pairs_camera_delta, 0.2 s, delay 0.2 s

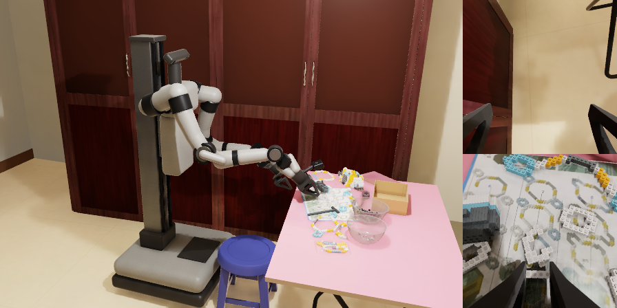R 351 162 1864, 71 64 31, 9 35 -93, 21. L 304 144 2256, 74 67 12, -33 50 -80, 89. Base. Camera 820, 0 -94 -34

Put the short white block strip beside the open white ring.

R: position x=-1 y=+10 z=+4 rotation rx=+0.0 ry=-0.1 rz=+0.2 grip=-6 | L: position x=+0 y=+0 z=+0 rotation rx=-0.1 ry=+0.0 rz=-0.1 | base forward=+0 left=+0 turn_left=+0.0
